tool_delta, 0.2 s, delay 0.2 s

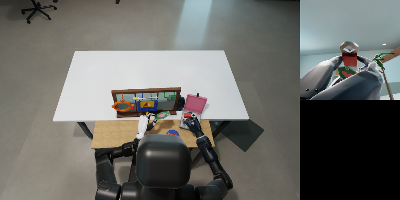R 248 953 527, -66 -74 16, 10 12 99, 27, tips 2 89 168, 1 138 181, -12 97 120, -32 101 120, -51 103 118. L 55 988 539, 86 4 50, -33 -72 62, 3, tips -13 116 153, -13 149 158, 5 116 106, 20 117 104, 41 119 104. Camera 1200, 1 83 56, 100 -1 0

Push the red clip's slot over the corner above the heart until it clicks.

R502500500500500500473t500500500i500500500 L487497517491513531497i500500500m500500500
